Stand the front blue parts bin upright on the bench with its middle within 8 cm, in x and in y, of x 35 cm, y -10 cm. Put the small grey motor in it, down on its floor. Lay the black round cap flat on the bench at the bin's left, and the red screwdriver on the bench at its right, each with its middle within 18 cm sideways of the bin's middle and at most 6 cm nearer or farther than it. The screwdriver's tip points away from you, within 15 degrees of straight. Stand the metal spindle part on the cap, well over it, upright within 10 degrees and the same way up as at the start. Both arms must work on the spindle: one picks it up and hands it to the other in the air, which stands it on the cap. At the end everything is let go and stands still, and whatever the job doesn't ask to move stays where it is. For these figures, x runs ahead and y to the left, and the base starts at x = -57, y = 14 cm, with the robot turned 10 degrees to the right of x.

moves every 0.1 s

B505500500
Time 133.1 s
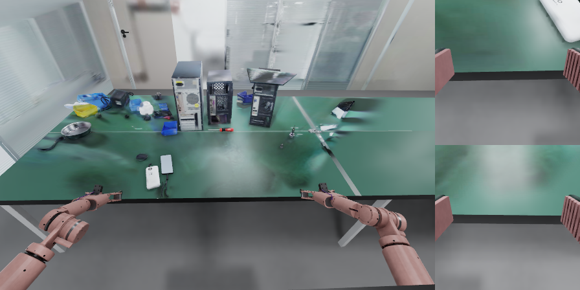C540 R606686385498566575600499503081e611632257 L379684379495566575600505503081e380631250 E500539

R500502498 B510500501
R500502498 B515500501
R500501498 B518500501
R500501498 B519500501
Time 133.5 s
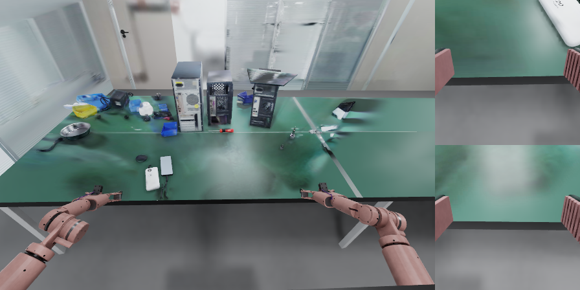C540 R611681384498566575600499503081e617627257 L384679377495566575600505503081e385626249 E500539

R500502498 B519500502
B519501502
B519501502
B519501502
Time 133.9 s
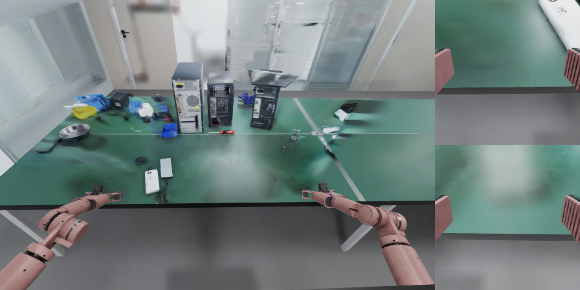C540 R608681387498566575600499503081e614627259 L381679381495566575600505502081e382626252 E500539

B519501502
B519501502
B519501502
B519501501
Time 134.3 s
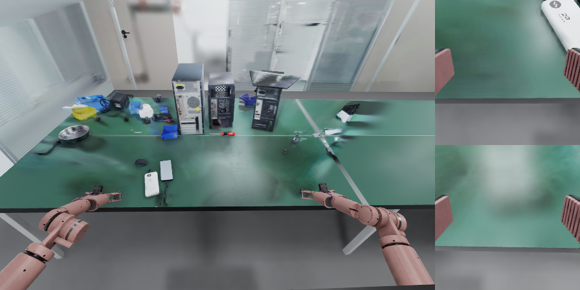C540 R610683384499566575600499502081e613629257 L382681381496566575600505501081e382627253 E500539

B519501501
B519501502
B519501502
B518501502
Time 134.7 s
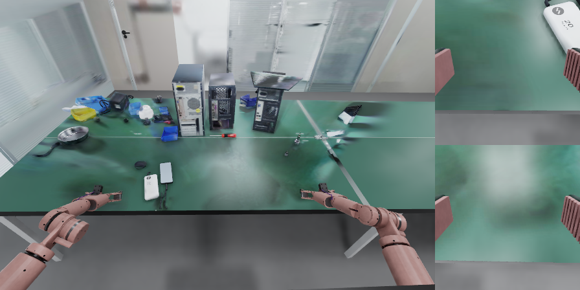C540 R609681388498566575600499503081e614627260 L381679381495566575600505503081e382626253 E500539

B518501502
B518501502
B519501502
B519501501
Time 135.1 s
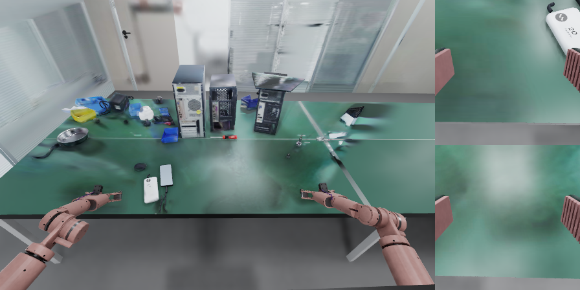C540 R610682389498566575600499503081e616627261 L383680382495566575600505503081e384626254 E500539

B519501501
B519501502
B519501502
B519501502
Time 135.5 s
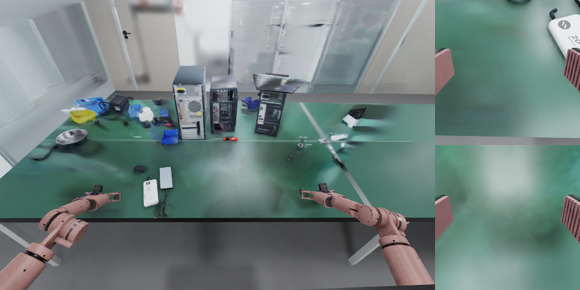C539 R615677391498566575600499503081e620622263 L387675385495566575600505502081e388621257 E500539

B519501502
B519501502
B519501502
B519501502
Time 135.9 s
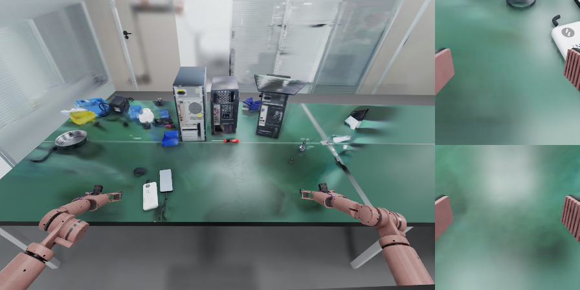C540 R607682386498566575600499503081e612627258 L380680380495566575600505502081e381626252 E500539

B519501501
B519501501
B519501501
B519501502
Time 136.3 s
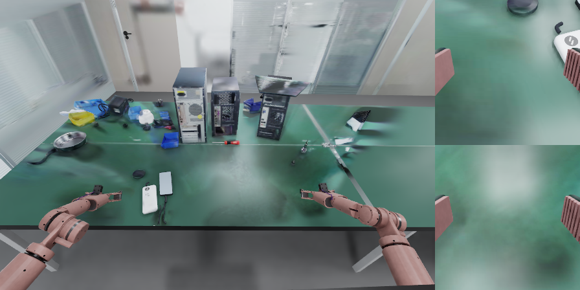C540 R609684385500566575600499501081e612629257 L382681382496566575600505501081e380628254 E500539

B519502502
B519502502
B519501502
B519501502
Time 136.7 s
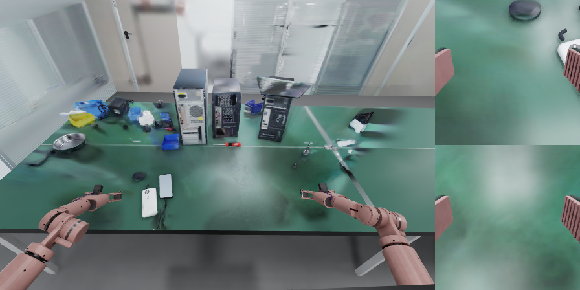C541 R608690388497566575600499505081e615635260 L381687378494566575600505504081e384634250 E500539

B519501502
B519501501
B519501501
B519501502
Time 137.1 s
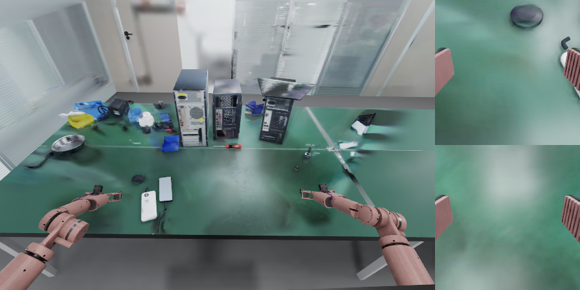C540 R612682384499566575600499503081e617627256 L385680379495566575600505502081e385626251 E500539

B519501502
B519501502
B519501502
B519501502
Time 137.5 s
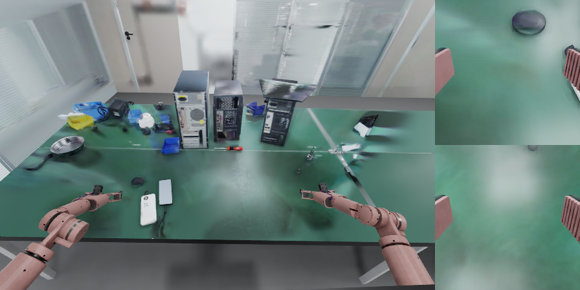C540 R612684381498566575600499503081e617629254 L384682376495566575600505502081e385628248 E500539

B519501502
B519501502
B519501502
B518501501
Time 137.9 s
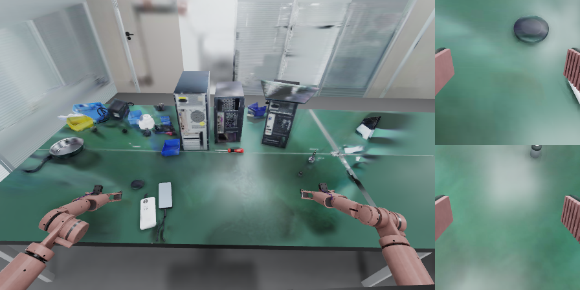C540 R608684384499566575600499502081e612629256 L381681380496566575600505501081e380628252 E500539

B518501501
B518501502
B519501502
B519501502
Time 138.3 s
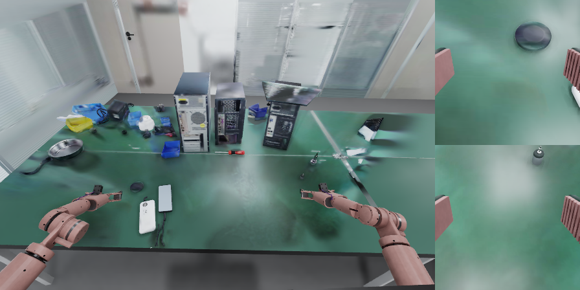C540 R610686385499566575600499502081e614631257 L382684380496566575600505502081e382630252 E500539

B519501502
B519502502
B519502502
B519501502
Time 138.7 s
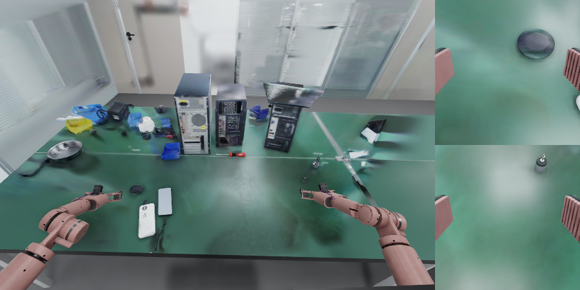C540 R610683387498566575600499503081e616629259 L383681380495566575600505503081e384628252 E500539

B519501501
B519501501
B519501502
B519501502
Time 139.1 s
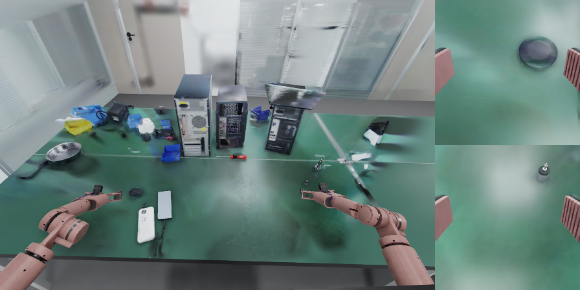C540 R610683385498566575600499503081e615628257 L382681379495566575600505503081e383627251 E500539

B519501502
B519501502
B519501502
B519501502
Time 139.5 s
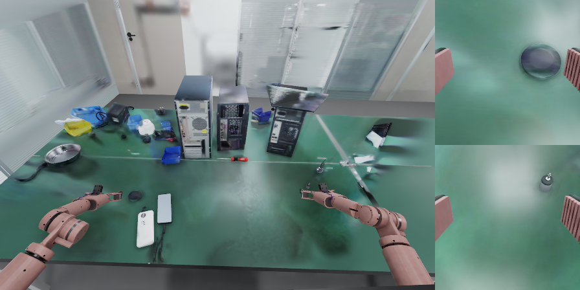C540 R608684387499566575600499503081e613629259 L381681382495566575600505502081e381628254 E500539

B519501502
B519501501
B519501501
B519501501
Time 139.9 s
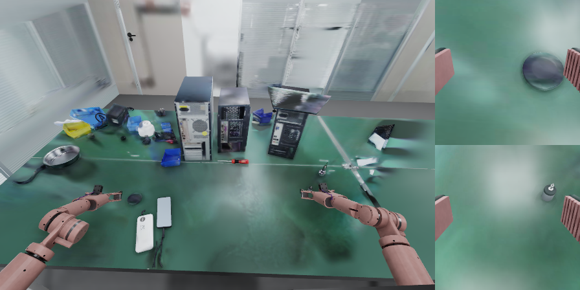C541 R605683384498566575600499503081e610628256 L378681378495566575600505502081e378627250 E500539

B519501502
B519501502
B519501502
B519501502
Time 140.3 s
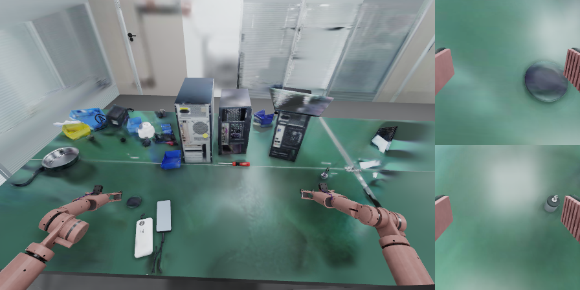C540 R614682388498566575600499504081e619627260 L386679381495566575600505503081e387626253 E500539

B519501502
B519501502
B519501501
B519501502
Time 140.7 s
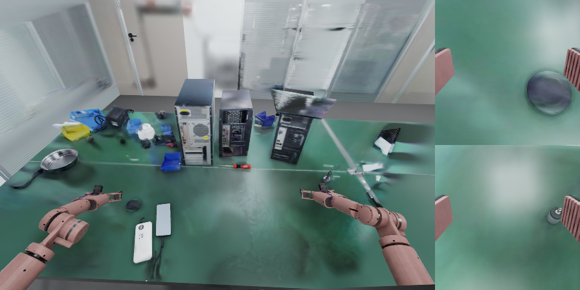C540 R609689386498566575600499503081e614634258 L381686380495566575600505502081e382633252 E500539

B519501502
B519502502
B519502502
B519501502
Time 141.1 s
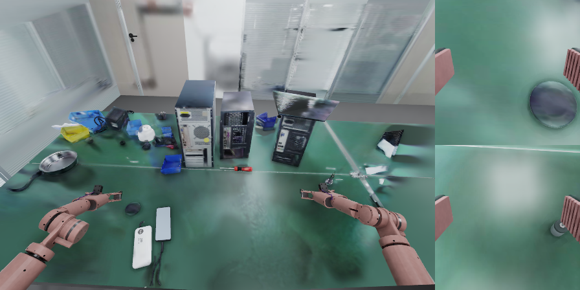C539 R605680392498566575600499503081e610625264 L377678387495566575600505502081e378624258 E500539

B519501501
B519501501
B519501502
B519501502
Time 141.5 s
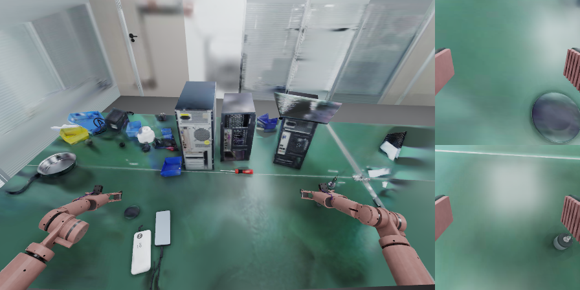C540 R607680386498566575600499503081e612626258 L379678379495566575600505503081e380625251 E500539

B519501502
B519501502
B519501502
B519501502
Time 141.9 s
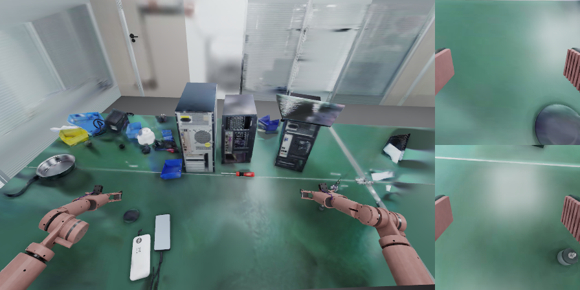C540 R610683387498566575600499503081e614629259 L382681381495566575600505502081e383628253 E500539

B519501501
B519501501
B519501502
B518501502
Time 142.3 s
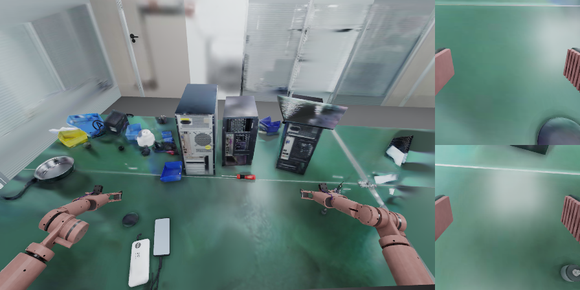C540 R610684385498566575600499503081e614629257 L382682379495566575600505502081e383628251 E500539

B519501502
B519501502
B519501502
B519501502
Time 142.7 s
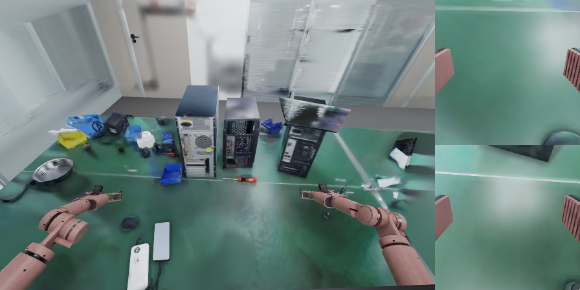C540 R608682385499566575600499502081e612627257 L381680380496566575600505502081e380626252 E500539

B519501501
B519501501
B519501502
B519501502
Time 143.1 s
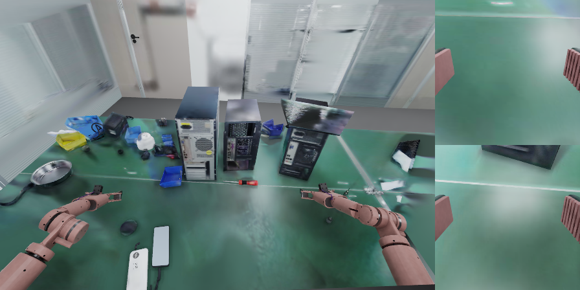C540 R609684386499566575600499502081e613629258 L382682383496566575600505501081e381628255 E500539

B519501502
B519501502
B519501502
B519501502
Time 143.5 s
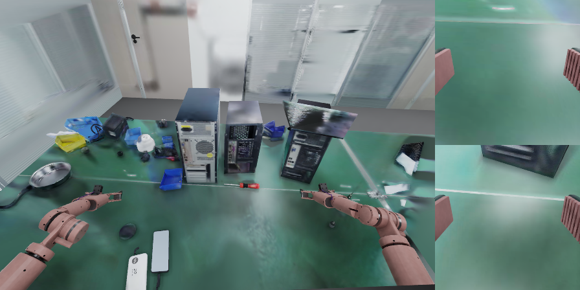C541 R610687389499566575600499503081e614632261 L382684383495566575600505502081e382631255 E500539

B519501501
B519501501
B514501501
B509501501
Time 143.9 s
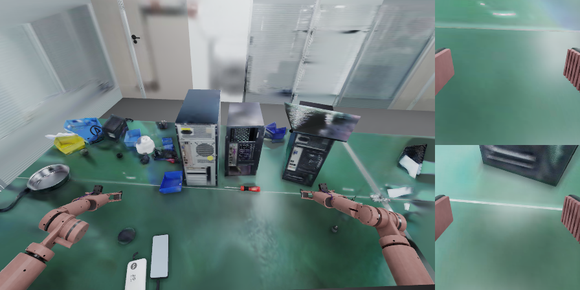C540 R614681387499566575600499503081e618627259 L386679382495566575600505502081e386626254 E500539

hold
hold
hold
E470554
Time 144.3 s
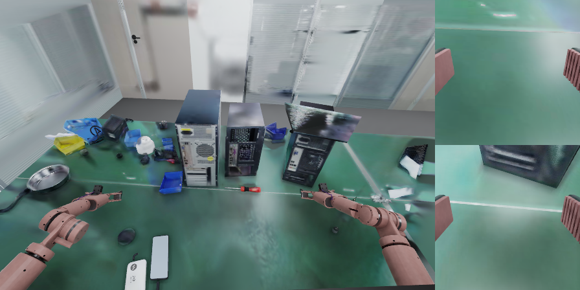C540 R614681387499566575600499503081e618627259 L386679382495566575600505502081e386626254 E499541

E470554
E490519
hold
hold
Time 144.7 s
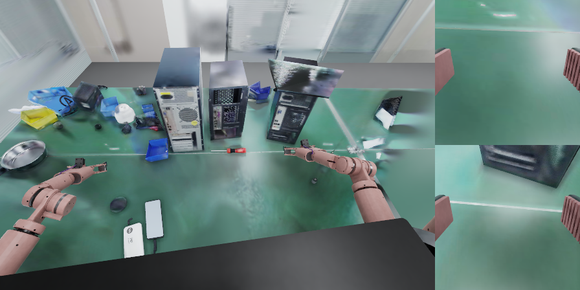C550 R597677400490566574599499514081e616622273 L372674370487566574599505513081e386621243 E494550

R493499502500495497470 L504500503500500499469
R485497503500491495470 L508499505500500499469
R474495505499485491478 L515497510500501498478
R465494506499478487500 L521496514499501497495
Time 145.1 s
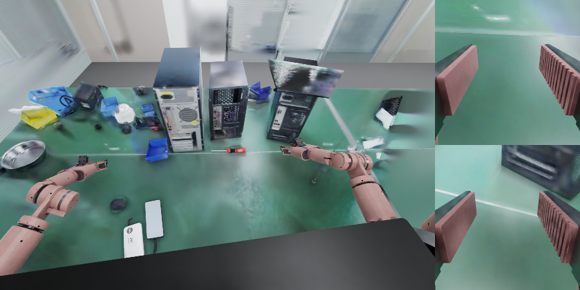C550 R589675401484568572594488532051e619621278 L376674373489567574599503512050e387621246 E494550

R461493508500476486500 L526494519499501496500
R460492508500476486500 L530493522500502495500
R460492508499476486500 L531493522500502495500
R460491509499476486500 L532493522500502495500
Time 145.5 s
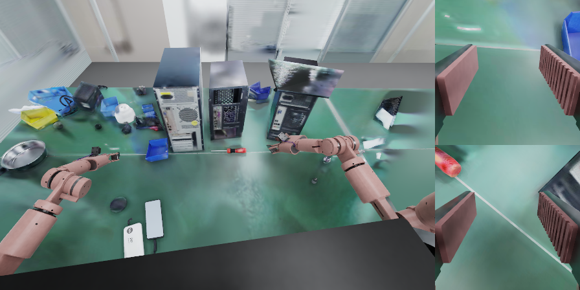C550 R573672403476572565575472560051e622618290 L386672381495568573599497510050e390620254 E494550

R459491509500475486500 L532493523500502495500
R460492508500476486500 L531493523499502495500
R460491508499476486500 L532493522499502495500
R459491509499475486500 L532492522500502495500
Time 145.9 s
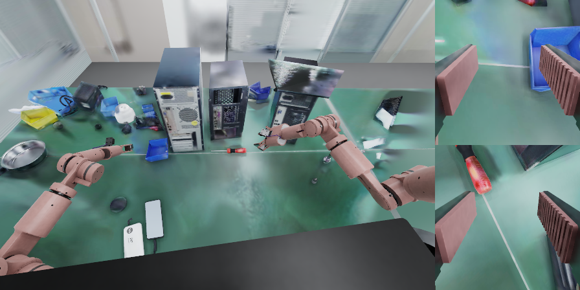C550 R553669405470580552533458584051e617609309 L402669392503569573599488507050e395618266 E494550

R461491509500477487500 L527493519500501496500
R462491508500478487500 L523494517500501496500
R470491507500483490500 L516496512
R478494505500489494500 L510497508
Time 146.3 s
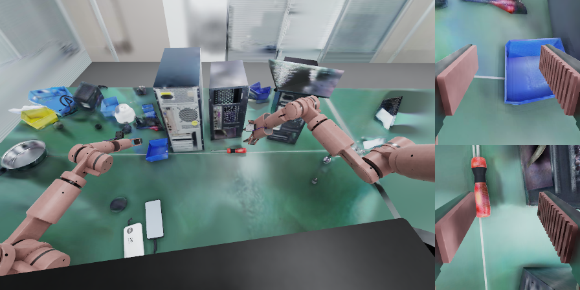C550 R539666408470585543500455589051e606601322 L410667398507569572598484506050e398615272 E494550

R490497503500494497500 L505499503
R497499500 L502499501
hold
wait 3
R500507500e500507500 L500507500e498507501
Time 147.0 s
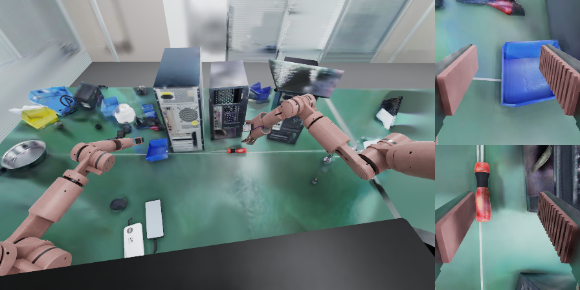C550 R537667408470586542496455589051e604600323 L411667399507569572598483506050e399616273 E494550

R500514500e500514500 L500514500e498514501
R500518500e500518500 L500518500e500517500
R500518500e500518500 L500518500e500517500
R500517500e500518500 L500518500e500517500
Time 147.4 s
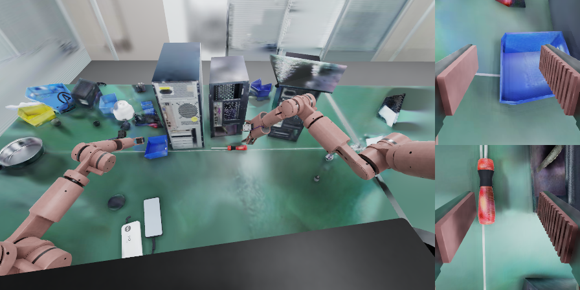C551 R532671403471586542497455589051e598604318 L407672395509569572598483505050e392620270 E494550

R500517500e500518500 L500518500e500517500
R500517500e500518500 L500517500e500517500
R500518500e500518500 L499517500e500517500
R500518500e501517500 L500518500e500518500
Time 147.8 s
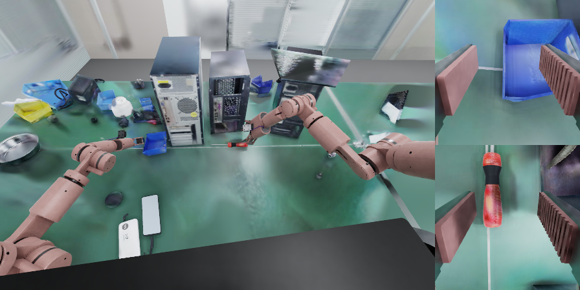C551 R534670402471586542497455589051e600603317 L409671394509569572598483504050e394618269 E494550

R500511500e501511500 L500512500e500512500
R500505501e500506500 L500506500e500505500
R500503500e500503500 L500503500e500503500
R500503500e501504500 L500503499e500504500
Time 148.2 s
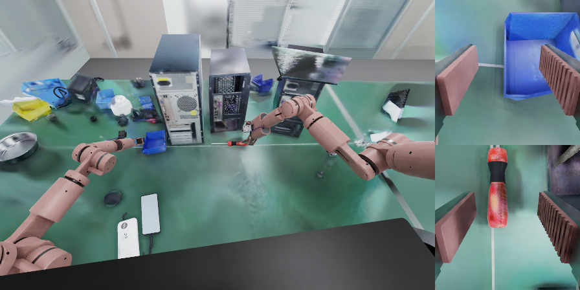C551 R536669401471586541496456590051e603601317 L411669393508568572598483505050e398616267 E494550

R500502500e501505501 L500503499e500505500
R500503500e502505501 L500503500e500506501
R500504501e501504500 L500503501e500504501
R500502500e500504500 L500502500e500503501
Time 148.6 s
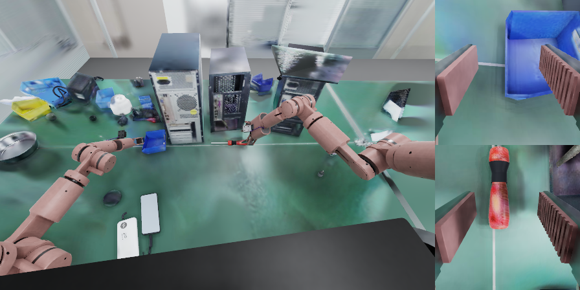C551 R536669401471586541495456590051e603601317 L411669393508568572598483506050e398616267 E494550

R500502499e501505500 L500503500e500504500
R500503500e502505501 L500503500e500505501
R500503500e502505501 L500502500e500506501
R500504500e500505500 L500503500e500504500
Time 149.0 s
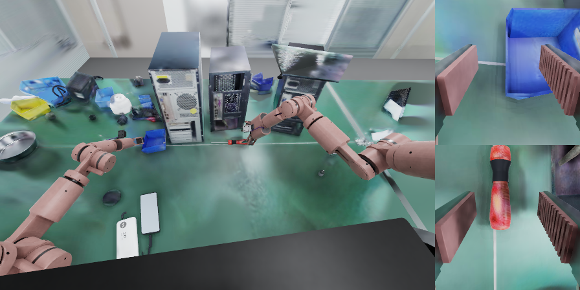C551 R535670402471586542496456590051e601603318 L410670395508568572598483505050e395618270 E494550

R500502500e500503500 L500503500e500503500
R500503500e501504500 L500503500e500504500
R500503500e501505501 L500503500e500505500
Re501505501 L500502500e500505501
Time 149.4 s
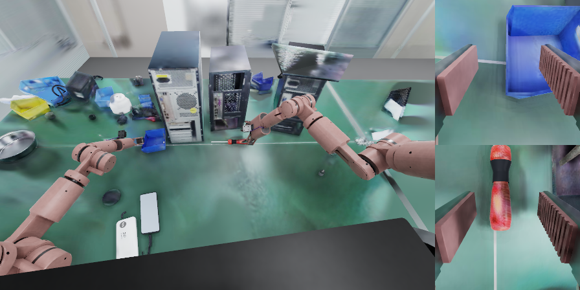C551 R534671402471586542496455589051e601603318 L410671395508569572598483505050e395618270 E494550

Re501503500 L500502500e500503500
Re500501500 Le500501500
Re500501500 Le500500500
Re501500500 Le500500500
Re500500500 Le500500500
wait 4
R498508503497501500489 L500506505500500499480
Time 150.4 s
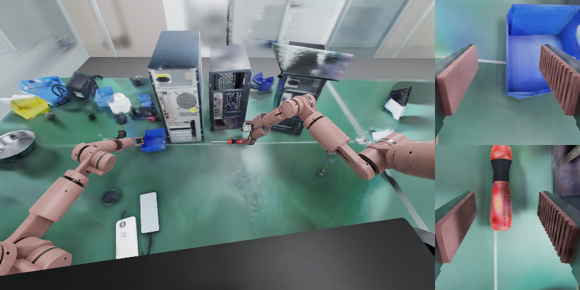C551 R535671402471587541496457590049e599601319 L410671396509569572598483504046e395617271 E494550

R497514505494501500489 L501513509499500499480
R493521507491501501493 L502519515499500499488
R491527510489501501500 L504524521
R491522508494501501500 L503519518
